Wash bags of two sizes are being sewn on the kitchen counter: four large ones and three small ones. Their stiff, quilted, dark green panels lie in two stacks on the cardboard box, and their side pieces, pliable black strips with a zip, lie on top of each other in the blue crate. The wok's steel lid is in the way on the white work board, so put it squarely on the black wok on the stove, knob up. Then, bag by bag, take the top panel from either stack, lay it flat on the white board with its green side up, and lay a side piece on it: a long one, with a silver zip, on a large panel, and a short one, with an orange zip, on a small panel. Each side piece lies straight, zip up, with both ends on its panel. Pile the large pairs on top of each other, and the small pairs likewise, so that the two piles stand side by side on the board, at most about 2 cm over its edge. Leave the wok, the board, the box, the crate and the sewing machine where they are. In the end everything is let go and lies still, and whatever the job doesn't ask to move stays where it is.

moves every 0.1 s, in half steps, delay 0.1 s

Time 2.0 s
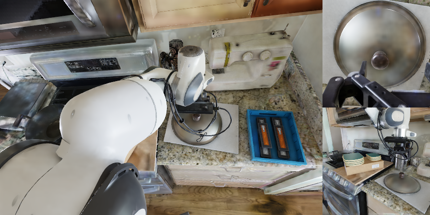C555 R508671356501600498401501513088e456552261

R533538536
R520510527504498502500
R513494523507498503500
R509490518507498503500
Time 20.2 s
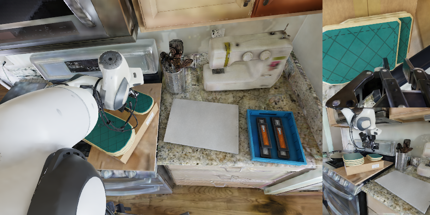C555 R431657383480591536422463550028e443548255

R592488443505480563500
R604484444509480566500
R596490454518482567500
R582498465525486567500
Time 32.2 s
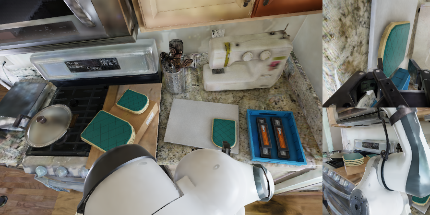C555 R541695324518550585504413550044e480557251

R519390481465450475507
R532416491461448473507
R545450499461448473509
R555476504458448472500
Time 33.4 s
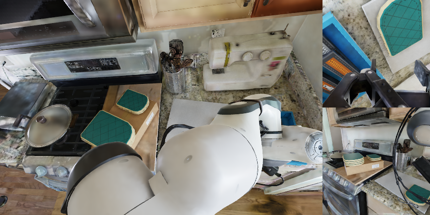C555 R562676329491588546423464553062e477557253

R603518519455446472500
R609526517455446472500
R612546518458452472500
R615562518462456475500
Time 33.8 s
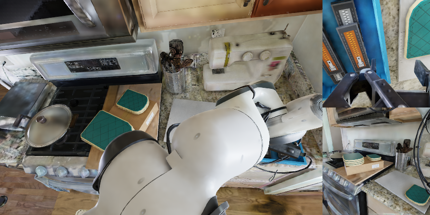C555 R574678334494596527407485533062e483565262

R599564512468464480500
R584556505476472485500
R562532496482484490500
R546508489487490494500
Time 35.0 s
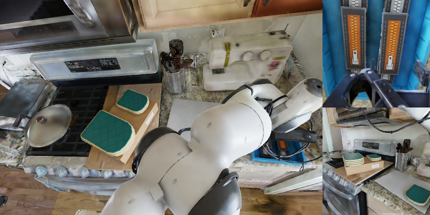C555 R589688336501599510401500514062e492581271

hold
hold
hold
hold
hold
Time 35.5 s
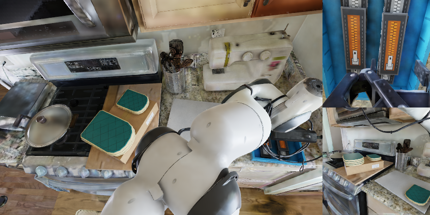C555 R589688336501599510401500514062e492581271

hold
R498518497
R497536495498502501500
R497554492
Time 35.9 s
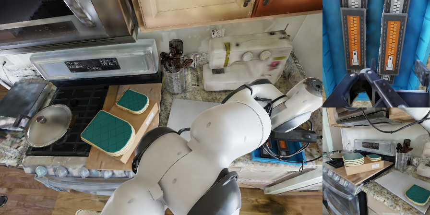C555 R589689336501600510401500515062e492581271

R497566492
R502560496
R504550502
R504530507
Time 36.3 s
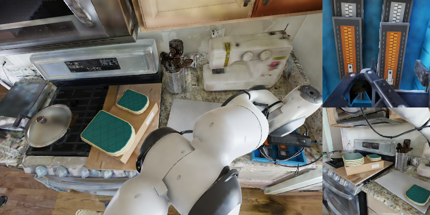C555 R588697334500600507401499515062e493584273

R504514509505502497500
R505502511506502498500
R503498512506502498500
R503498512506500498500
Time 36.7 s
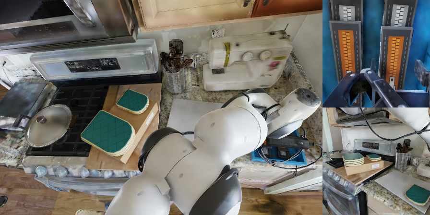C555 R588700333500600506401499516062e494586273

R503498512506500498500
R502498511506500498500
R501500509
R499500506
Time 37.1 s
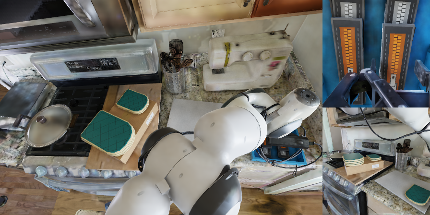C555 R589700334502600507401500516062e494586273

hold
hold
hold
hold
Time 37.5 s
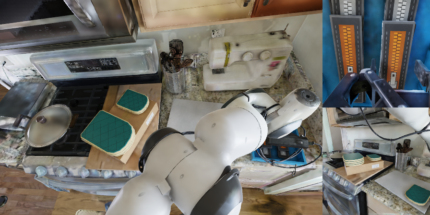C555 R589700335502600509401500516062e494586273

hold
hold
hold
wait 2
R499498498500500500461
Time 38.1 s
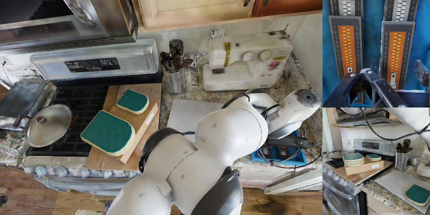C555 R589700335501600509401500516062e494586273

R499498498500500500461
R499498498500500500464
R499498498500500500473
R499498498500500500481
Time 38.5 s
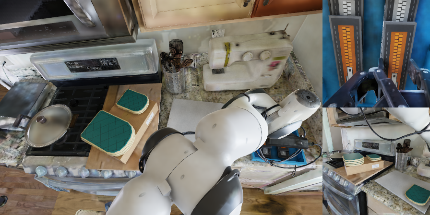C555 R589700335501600509401500516041e494586273

R499498498500500500481
R499500498500500500481
hold
hold
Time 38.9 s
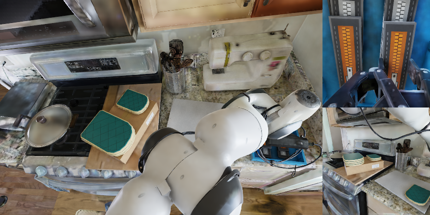C555 R589700335501600509401500516041e494586273

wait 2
R501484502
R501468502
R500434500
R497408499
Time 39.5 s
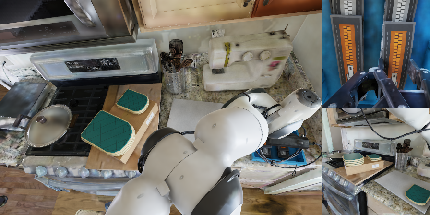C555 R589698335502599510401500516041e493584272

R452404500497502502490
R410412501495504503490
R362444504492508503490
R330472506489510502490
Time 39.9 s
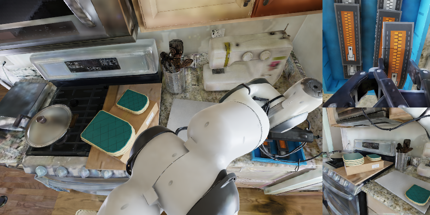C555 R584685338502599513401499516041e489576270

R321492504490512499490
R322502502491512497490
R348516494492512495490
R373528488492512495490
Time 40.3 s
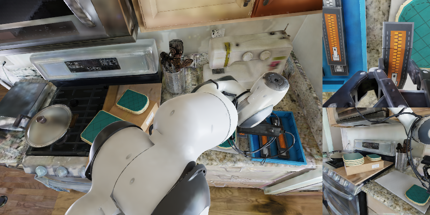C555 R558684344500599512402498519041e476565269

R415532484493510497490
R447532482495508496490
R480520484495506496490
R498508489495506496490
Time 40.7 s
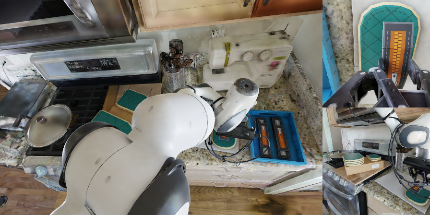C555 R543689343500599511402498521041e470561267

R504498495497504495490
R506494498497504495490
R506494498497504495490
R506496498495504496490
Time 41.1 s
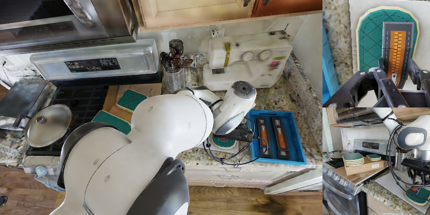C555 R542690342500599511402498522041e469561267

R504498499
R504498499
R504500499
R507500500
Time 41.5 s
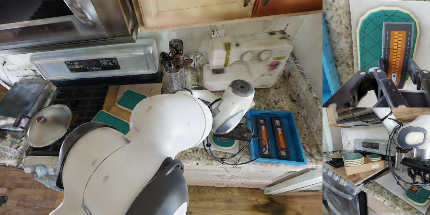C555 R542689342502600509403500523041e469561267

R507500500
R506500501
hold
hold
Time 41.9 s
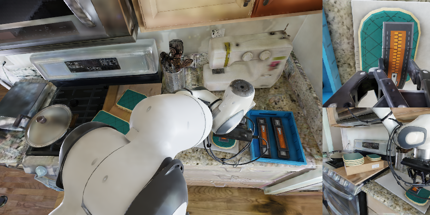C555 R543689342503600509403500524041e469561267

hold
hold
hold
hold
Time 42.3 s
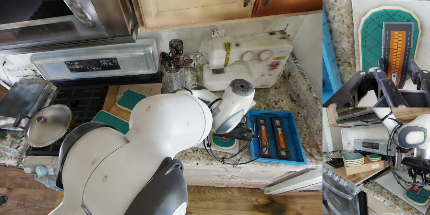C555 R543689342503600509403500524041e469561268

R500504500
R504518502
R509530506
R509548506501502502490
R509562506
R507560507
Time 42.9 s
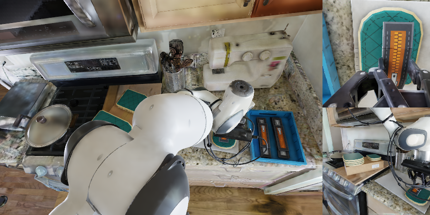C555 R543692342502600507403500524041e470562269

R507554510
R506534513507502500490
R504518517508502502490
R504504517510500501490
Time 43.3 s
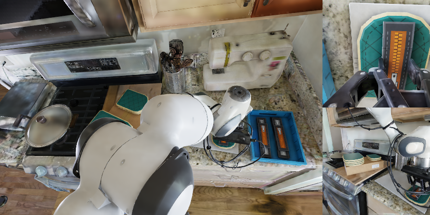C555 R544700341503600505403501524041e472566273

R501500516510500501490
R500500514510500501490
R499500513508502502490
R500502507507500503519
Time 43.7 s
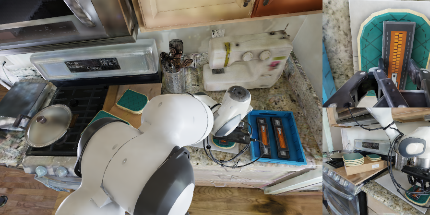C555 R544700342503600506403501524041e472566273

R499502503506498501519
R501502502503498501519
R499502498500498500512
R496502498
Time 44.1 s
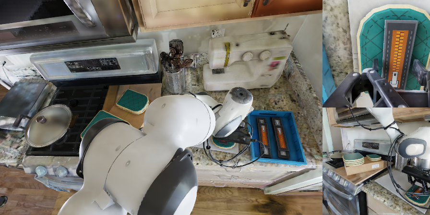C555 R545700343502600509403500524059e473566272

R496502498
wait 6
R499480498
R499462498
R496424501
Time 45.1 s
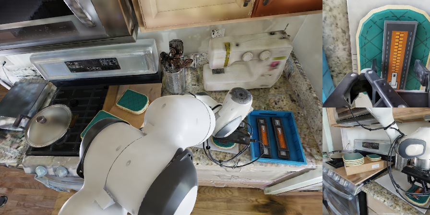C555 R544700343502600509403500524060e473566272

R491388501500502500500
R448372512501506502500
R407372522503510501500
R364394534504512502500
